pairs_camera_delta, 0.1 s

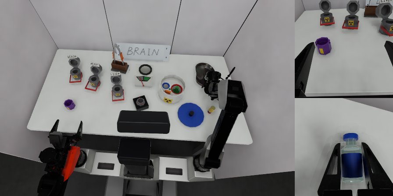R 468 -12 1005, 72 9 68, 35 81 -47, 27. L -373 126 788, 4 -87 49, 100 6 3, 103. Camera 899, 2 -47 -88

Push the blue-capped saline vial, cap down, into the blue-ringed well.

R: position x=+51 y=-23 z=+6 rotation rx=+2.8 ry=-2.5 rz=-4.6 grip=-27
